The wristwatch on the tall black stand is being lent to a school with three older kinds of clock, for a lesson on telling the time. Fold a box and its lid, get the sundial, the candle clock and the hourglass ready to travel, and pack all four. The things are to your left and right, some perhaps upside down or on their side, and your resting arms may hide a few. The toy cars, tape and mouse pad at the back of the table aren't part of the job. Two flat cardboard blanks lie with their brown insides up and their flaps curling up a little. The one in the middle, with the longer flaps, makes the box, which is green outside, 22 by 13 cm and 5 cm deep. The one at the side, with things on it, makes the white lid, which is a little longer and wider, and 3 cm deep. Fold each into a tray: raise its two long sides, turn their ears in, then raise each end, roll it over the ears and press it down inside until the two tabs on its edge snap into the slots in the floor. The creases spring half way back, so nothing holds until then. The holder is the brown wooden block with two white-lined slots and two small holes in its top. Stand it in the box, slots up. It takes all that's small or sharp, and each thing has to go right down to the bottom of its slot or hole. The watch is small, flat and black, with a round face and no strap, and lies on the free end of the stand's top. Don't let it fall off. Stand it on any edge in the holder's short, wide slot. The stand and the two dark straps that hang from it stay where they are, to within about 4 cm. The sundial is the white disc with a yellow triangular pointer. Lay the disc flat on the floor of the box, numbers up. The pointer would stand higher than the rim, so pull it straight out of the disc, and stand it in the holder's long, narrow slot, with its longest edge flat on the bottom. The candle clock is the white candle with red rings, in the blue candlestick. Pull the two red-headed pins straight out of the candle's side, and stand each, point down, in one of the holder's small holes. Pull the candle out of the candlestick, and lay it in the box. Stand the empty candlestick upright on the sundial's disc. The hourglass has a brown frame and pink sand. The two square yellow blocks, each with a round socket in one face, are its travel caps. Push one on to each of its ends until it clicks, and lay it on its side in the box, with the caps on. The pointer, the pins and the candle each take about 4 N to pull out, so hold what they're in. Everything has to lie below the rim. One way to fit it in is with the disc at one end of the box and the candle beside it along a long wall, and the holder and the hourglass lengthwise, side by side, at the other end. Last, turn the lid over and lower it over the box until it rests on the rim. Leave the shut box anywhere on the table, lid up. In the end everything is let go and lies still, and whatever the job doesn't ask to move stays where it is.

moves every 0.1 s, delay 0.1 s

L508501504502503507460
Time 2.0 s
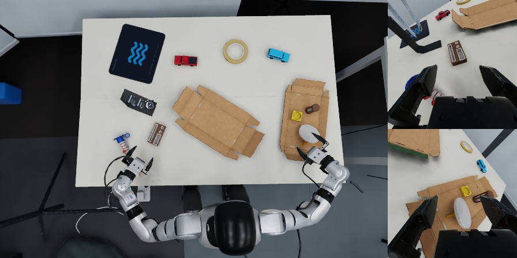C584 R613783266457554572557455568080e605755196 L446789256542549576579522443080e453762181

L517502507505506513460
L524503510507509518460
L526504510507510519478
L525504510507510520490
L525504510507510520500
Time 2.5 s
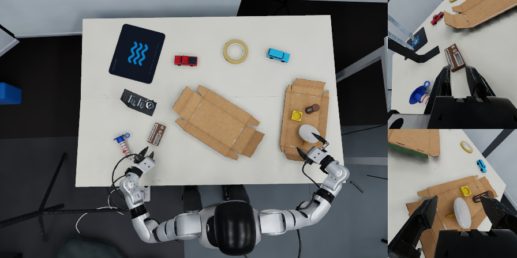C584 R613783266457554572557455568080e605755196 L453790259538552576566542438025e454762180

L525504510508510519500
L526504510508510519500
L527503511508510519500
L527502511507509519500
L526503511507509519500
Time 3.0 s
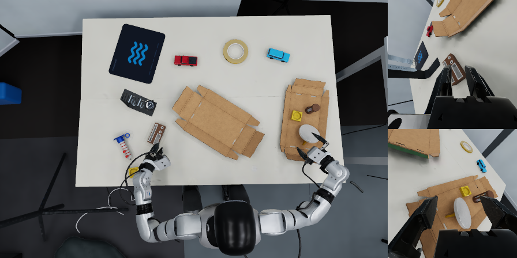C584 R613783266457554572557455568080e605755196 L463792264535554577541565436024e454764181

L525504511507509519500
L525504510508509519500
L525504510508509520500
L526503510508509520500
L526503511508509519500
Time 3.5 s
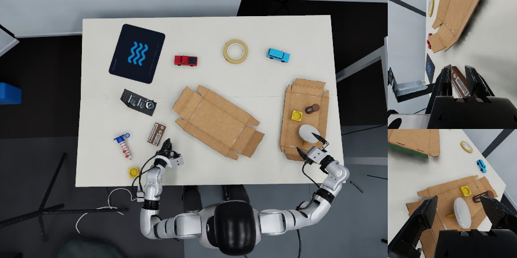C584 R613783266457554572557455568080e605755196 L473793268530554578511580440024e455765184

L524503510507509518500
L521502508506508515500
L518502506505506513500
L513501504504504508500
L511500504503503506500
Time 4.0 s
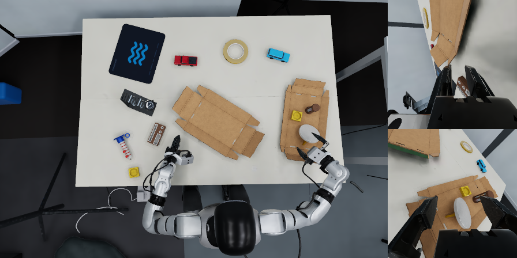C584 R613783266457554572557455568080e605755196 L482795272526554580485584448024e456768189

L510499503503503506500
L511499504503503506500
L511499504503504506500
L511499504504504506500
L510500504503504506500
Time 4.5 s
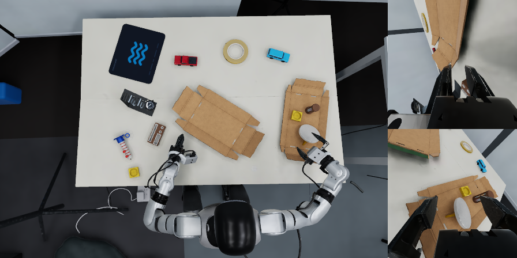C584 R613783266457554572557455568080e605755196 L485795273525554580475584452024e457769191

L507499503502502504500
L505499502
L503499501
L504498501
L503498501
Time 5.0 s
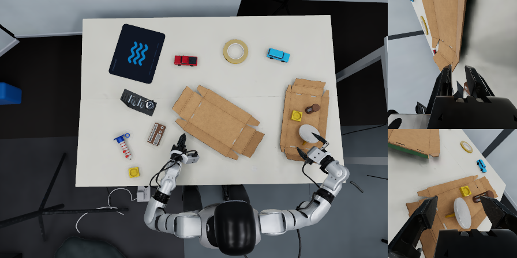C584 R613783266457554572557455568080e605755196 L487796273524554581470583453024e458769192

L503497501
L503497501
L502498501
hold
hold
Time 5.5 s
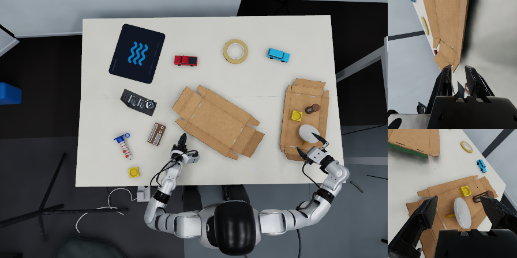C584 R613783266457554572557455568080e605755196 L487795274525553581470584454024e458770192

hold
L502509505502499499500
L504517509503498499500
L501517508
L501514508
L504511509
L504508507
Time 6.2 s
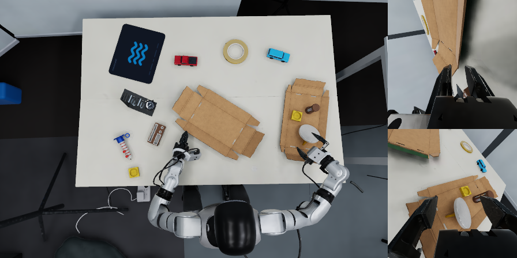C584 R613783266457554572557455568080e605755196 L489799277524550583472585456024e461772194

L503508506
L503506506
L504506507
L501505504
L501504504
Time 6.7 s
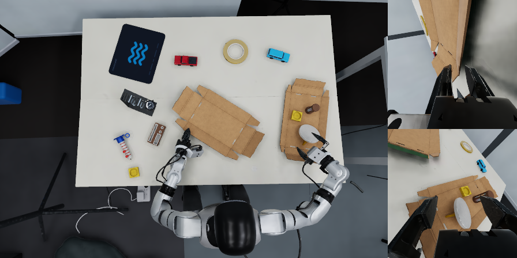C584 R613783266457554572557455568080e605755196 L491802280524551583472585456024e463774197

L503504505
L504504507
L503505506
L501504503
L501502501
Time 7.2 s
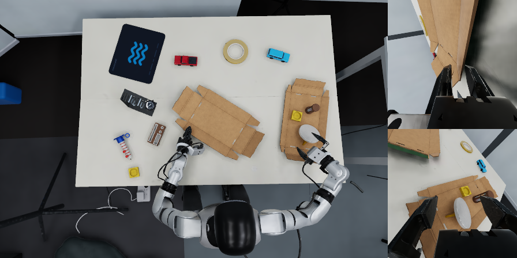C584 R613783266457554572557455568080e605755196 L493803283524551583472585456024e465774200

hold
hold
hold
L500500500500500499476
L500501500500500499476
L500501500500500499490
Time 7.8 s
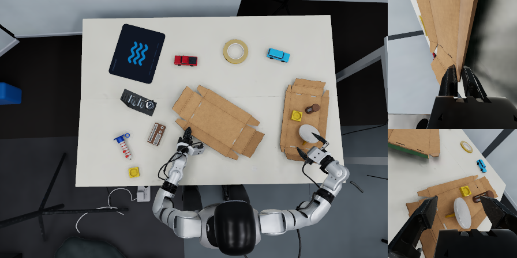C584 R613783266457554572557455568080e605755196 L493803283524551583472585456007e465774200

hold
hold
hold
R486500504496498499500 L500499500496500503499
R471500508492497498500 L500498500492501506499
R461500511490495498500 L500498499489501508499
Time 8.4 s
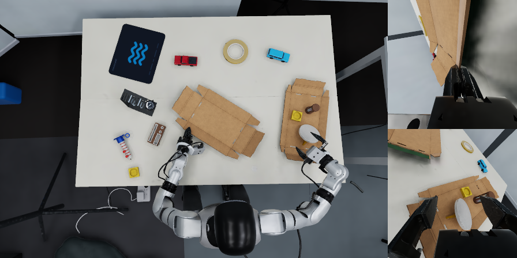C584 R610783266456556570556456570080e605755196 L493803283523553582471584454002e465774201

R459501508489495498500 L500498498488502508499
R459503504489496498500 L501498498488502508499
R458504501489496497500 L501498498488502508499
R458503498490496498500 L501499498488502508499
R458504495490496498500 L501499498487502508499
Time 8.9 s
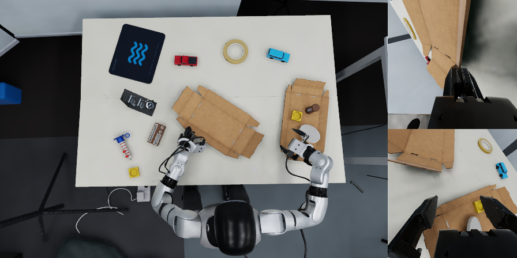C584 R592784269454568557549467580080e606753196 L493802283517568571461571442002e464772207

R459505493491496498500 L501499498487501508499
R460505491491497498500 L499501498487501509499
R460506488491497498500 L499501498487501509499
R461506486491497498500 L500501498487501509499
R462507484491497498500 L500501499488501509499
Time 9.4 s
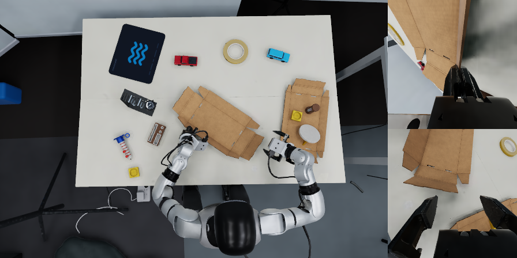C584 R574786265452576544543477587080e606752201 L493800283509581558451554431002e466768215

R463508482491497498500 L500502499488501509499
R463509481491497498500 L499502499488502509499
R464510480491497498500 L499501499487502509499
R465510479492498498500 L500501499487501509499
R467510478492498498500 L500501499488501509499
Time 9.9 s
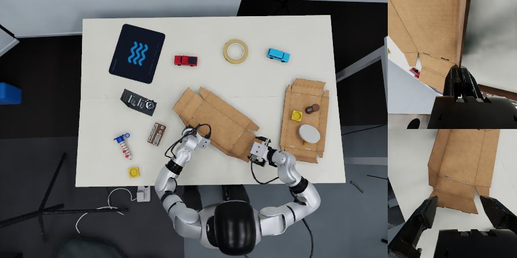C584 R557789258452582531537487592080e603754209 L494800283499590543444535425002e469764223

R479507485494499499500 L499501498492501506499
R483507487495499498500 L498501499493501506499
R483506488496499499500 L499500500494500505499e502487511
R481504488497498499500 L499499501494500505499e502485512
R485505489497499499500 L499501499494500504499
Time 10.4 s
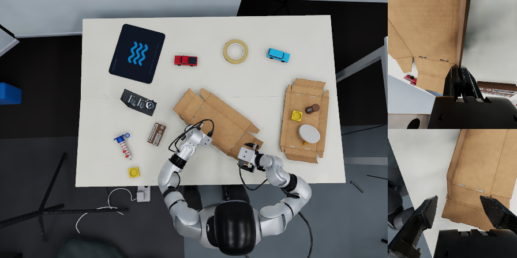C584 R547792251452585522534495594080e597758215 L494800283492594532440521423002e472761228

R488504492 L498501500495500504499
R490503494499499499500 L498499500496500503499
R491501496e497495509 L498499501497500503499
R490501495499499500500 L499499501497499503499
R493501495 L499499498495502504499
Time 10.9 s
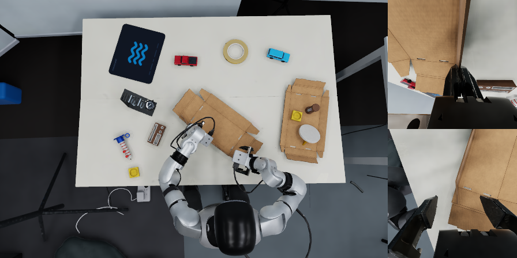C584 R542793247454586520533496594080e594760218 L494800283488596526439514422002e473758231

R496500498 L498499494493504506499e500487507
R498499501 L498499492493506506499e498485507
R498498503e502494503 L498500495495503504499
R498498503e502494503 L498501498
R496498502
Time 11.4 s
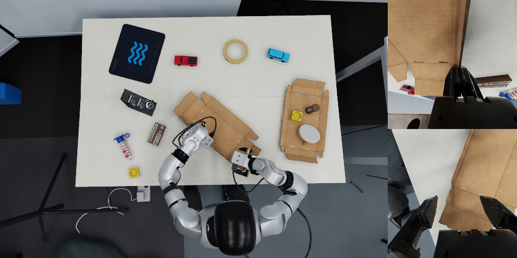C584 R542793246454587519533497594080e595758219 L494800281483596520434504425002e474754233

R497500500
hold
R500499502
hold
hold
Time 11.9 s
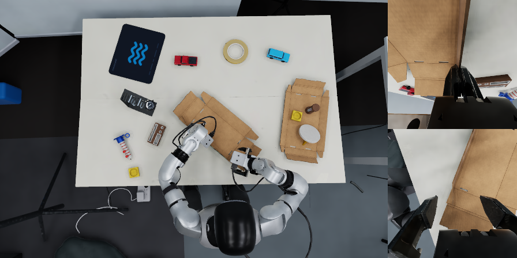C584 R541793246453586519533498594080e595758220 L494800281483597519434503425002e474754233

hold
hold
hold
R500510500500499500500
R500520501499498499500
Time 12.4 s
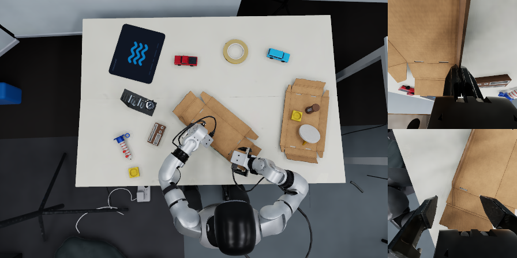C584 R541793246453586518533498595080e595757220 L494800281482597519435503424002e474754233

R501524505
R501521507
R504513513e503492502
R505506517e502489506
R505502520
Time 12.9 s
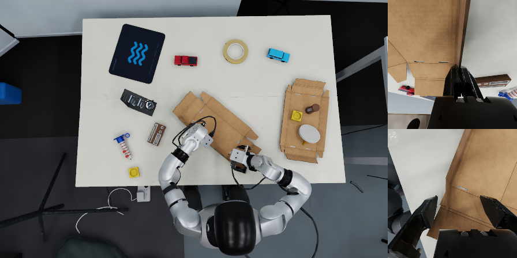C584 R542801250454587517532498595080e597756219 L494800281482597519435503424002e474754233

R503501518
R506501521
R506500522
R516489516501502499500
R525477510501504499500
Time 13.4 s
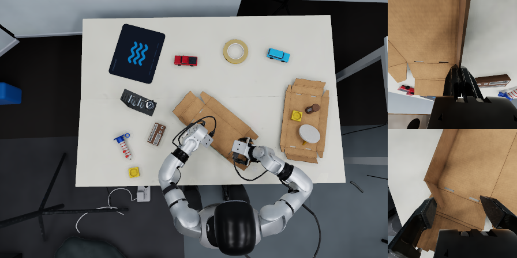C584 R544801257453587516531499595080e597752222 L494800281482597519435503424002e474754233

R531477510496507503500
R530483512491509507500
R524490513492509507500
R527494515491510507500
R530496517490511508500
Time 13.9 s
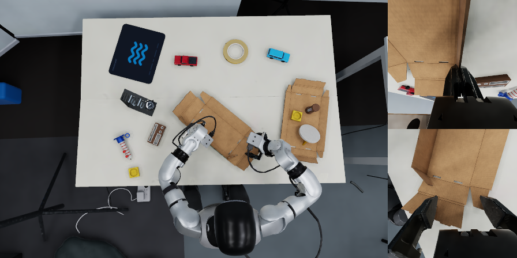C584 R558795262452587514542509590080e601745219 L494800281482597519435503424002e474754233

R526497515493509505500
R515510508497505502500
R504520502
R496516496
R492505491
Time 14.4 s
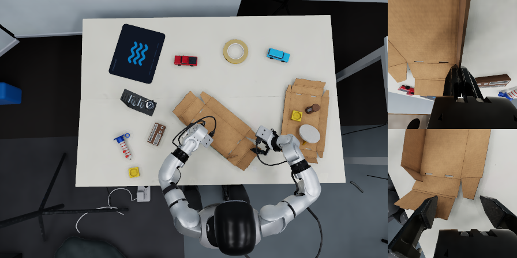C584 R564799265448584511549519585080e601746219 L494800281482597519435503424002e474754233

R487494489
R485488489
R483487490
R481487489
R480489491
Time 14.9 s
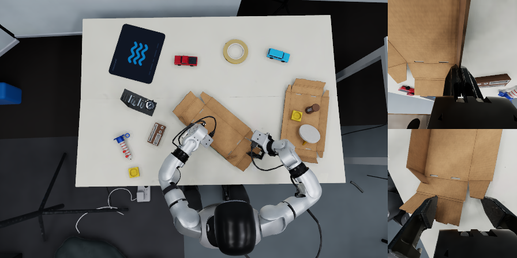C584 R559798260449585513550517585080e602746218 L494800281482597519434502425002e474754233

R479489493
R493487495507495499500
R507485495514491498500
R516485498518486499500
R516485501518482500500
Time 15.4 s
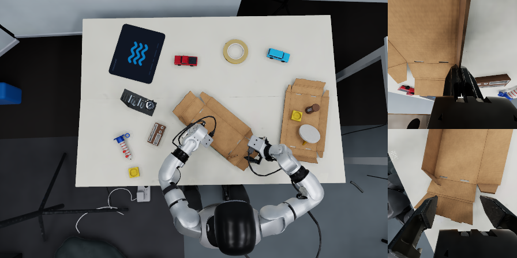C584 R557794256450585515545511589080e603745216 L494800281482596519435503424002e474754233

R517489507513479503500
R519493509508477505500
R521498510505478505500
R521502507503481503500
R517501505502484502500
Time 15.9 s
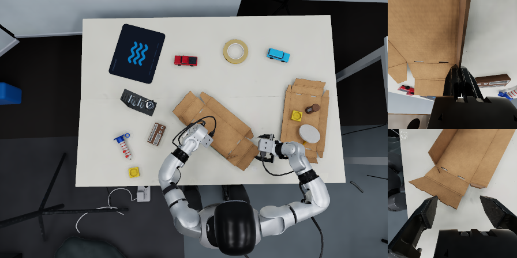C584 R565791258440580510516499599080e606742211 L494800281482596519435503424002e474754233

R512500504501490501500
R510500503501492501500
R509500502501493501500
R510500503501492501500
R510500503501492501500
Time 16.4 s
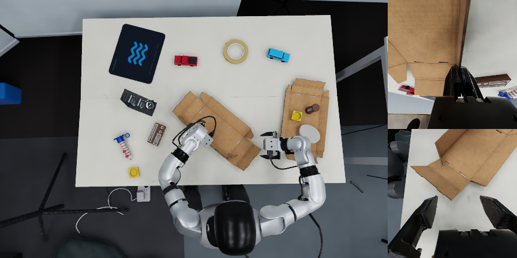C584 R569792259437578502500498600080e604745214 L494800281482596519435503424002e474754233

R510500503501492501500
R509500502501493501500
R506499502500496501500
R504499501
R502499500
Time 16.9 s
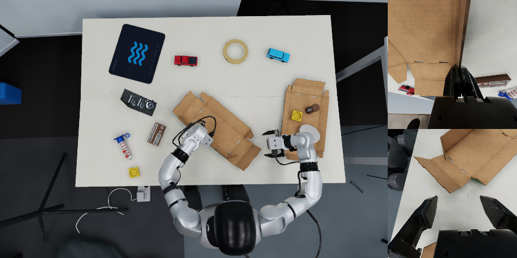C584 R572792260436577496490497599080e602747217 L494800281482596519435503424002e474754233

hold
hold
hold
R500498497 L501500495500502500499
R500498494500501500500 L501500491
R500499492 L501500489500503500499
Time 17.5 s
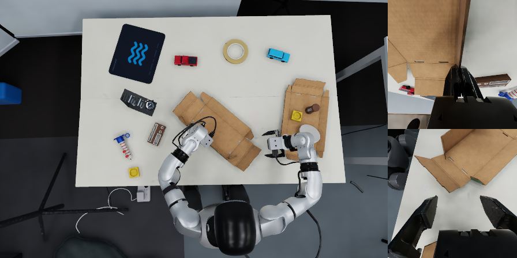C584 R572792259436577495489498599080e602747217 L494800280483596520434503425002e474754233

R498497495500502501500 L500500491
R498497496 L499500495e494492500
R499497495499503501500e505489495 L499501498e495490502
R499498493499503501500e506487494 L499502498
R498499492 L500504497
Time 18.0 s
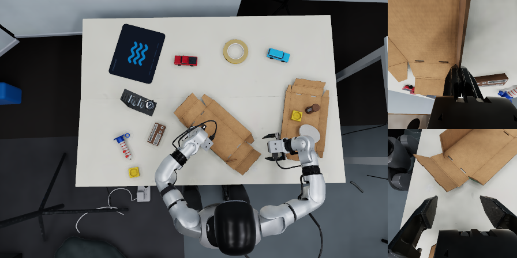C584 R573792256437577496491498600080e604745214 L494799278483596521432504427002e471752232

R497500495 L498502498
L498501499
hold
hold
hold
hold
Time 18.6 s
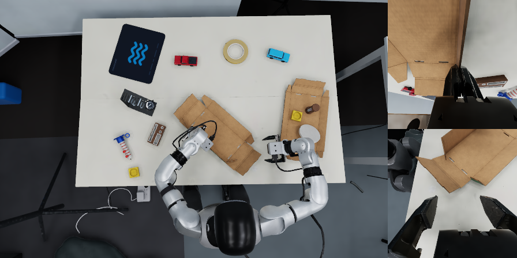C584 R572792255436577495492499600080e605743213 L494800278483596520432503427002e471752232

R502514503
R505528505498501500500
R508539506
R510541506498501498500
R502529509501500498500
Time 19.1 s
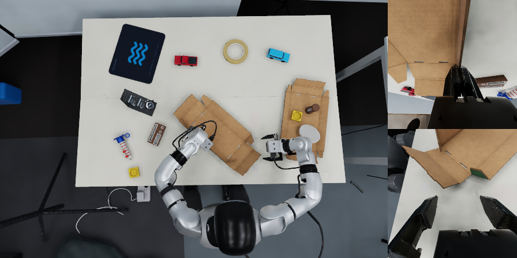C584 R572801257434575496494500600080e602749216 L494800278483596520432503427002e471752232

R494518513503500498500
R488508515503499498500
R484505516503499499500
R484503516
R484503515
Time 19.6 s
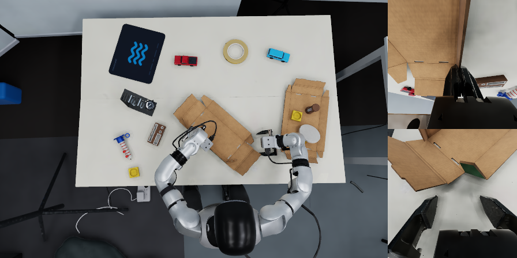C584 R568807263434575499494496600080e596754221 L494800278483596520432503427002e471752232

R484501510498500497500
R486499505496500495500
R486496498495499494500
R487493494495499494500
R485491490496498495500e508486500 L502500501
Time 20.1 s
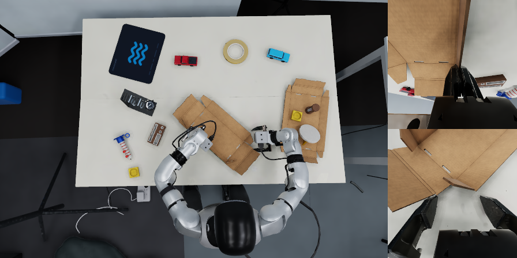C584 R563806266438578497496500600080e594753224 L493800277482596519432502427002e471752232

R484490489498497497500e508486499 L502499501
R482490488498497499500 L502499501
R482492487497498499500 L502499501
R483490488496500499500 L502500501
R481491487495500499500 L502500501
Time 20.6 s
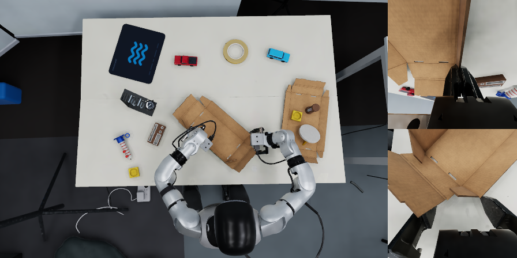C584 R560802263443582496497503600080e597748223 L493800277482596519433502426002e471752232

R480491486493502499500 L502500500
R481491488491503499500
R483490492486506498500
R484489497482508499500
R483490501482507499500
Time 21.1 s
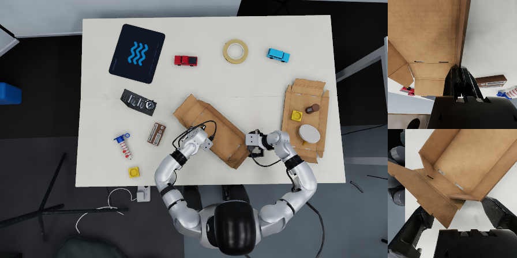C584 R554798260446583489505516599080e597746225 L494800278483596520433503426002e471752232

R484492504484506498500
R482493506489503498500
R482495506492502498500
R483497507497502496500
R483499508501501495500
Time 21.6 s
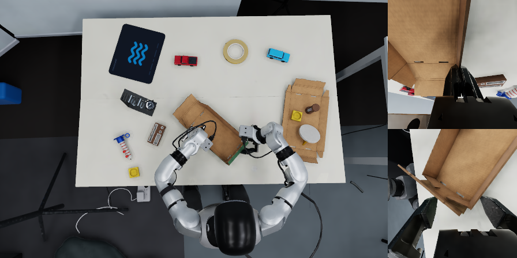C584 R548796262447582478515534593080e589745232 L494800278482596520433503426002e471752232

R484502508508501492500
R485504508513502490500
R491503504516506489500
R495501501516510490500
R500499498514514491500
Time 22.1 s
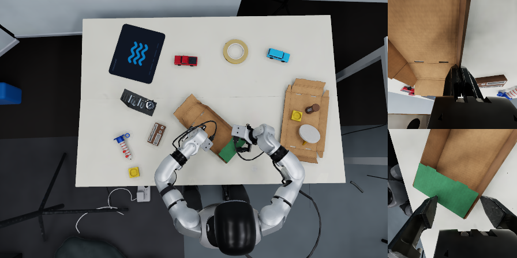C584 R544797265456590493525520595080e587745234 L494800278483596520432503427003e471752232

R504498496511518492500
R504496498507512495500
R504495499507512496500e501507496 L498500501
R504495499509513496500 L497500501
R503496498507512496500 L497500500
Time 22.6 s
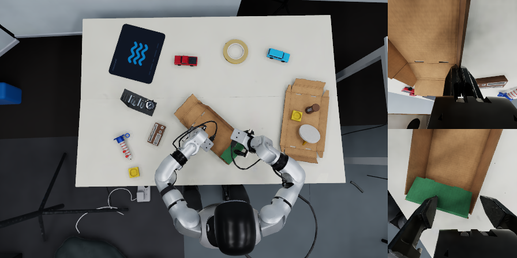C584 R546797264466593514546503589080e589750231 L495800278483597520432503427002e471752232

R505495497507512495500 L497499500
R506495496508514495500 L497499500
R503496494506511497500 L498499501
R500498494502505499500 L498499500
R499499496e501497501 L498500500
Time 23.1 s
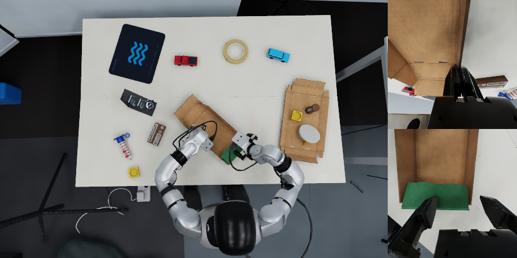C584 R548795264476592531563490577080e590753229 L495800278483597520432503427002e471752232

R498500498e501496501
R498501499
R498501499
hold
hold
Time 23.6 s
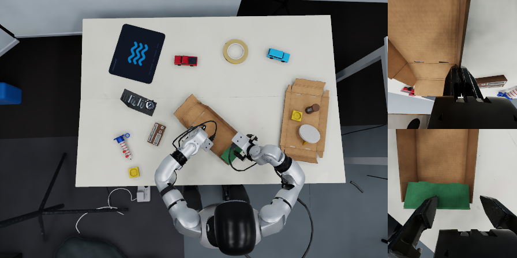C584 R548795263476592531563490577080e590752229 L494800278483597520432503427002e471752232

R497502494495500500472
R495504489490500501472
R497502489485497502484
R500500491483492503500e501479508
R504500496486486501500
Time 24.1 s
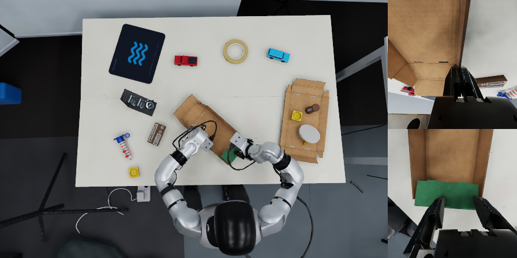C584 R545795260472594518560502580053e589750231 L494800278483597520432503426002e471752232

R507501499490483500500
R507503500495480498500
R507504500498478496500
R507504501501477494500
R508504501502477494500
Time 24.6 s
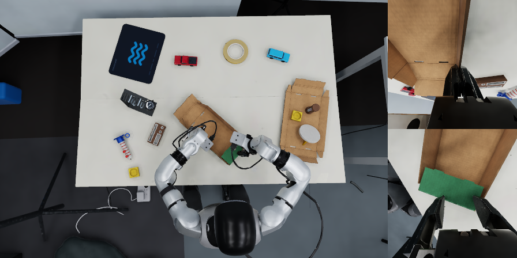C584 R547794258471596498535512593052e589738234 L494800278483597520432503426002e471752232

R508504501502477494500
R508503501502478494500
R508503501502478494500
R508503501502477495500
R508502502502477495500
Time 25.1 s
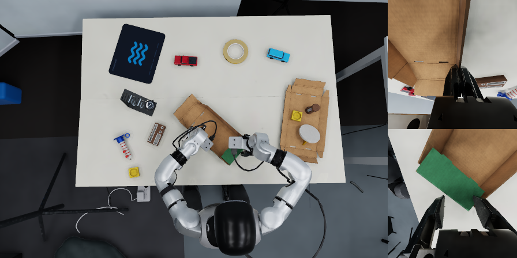C584 R549795258481598492502508600052e588733235 L494800278483597520432503426002e471752232

R508502501501477495500
R508502501501477494500
R508503501501477494500
R507503501504477495500
R507504501505478497500
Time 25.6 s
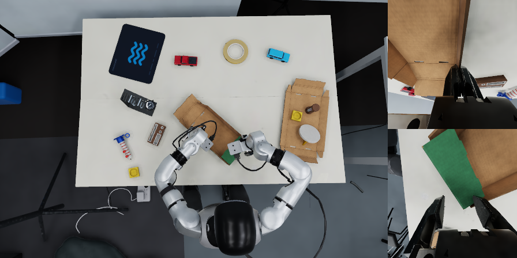C584 R552795258491599490468507594052e587731236 L494800278483597520432503426002e471752232

R507506501509480500500
R507507502512481503500
R506507502515482505500
R505508501515483505500
R504508501515483505500
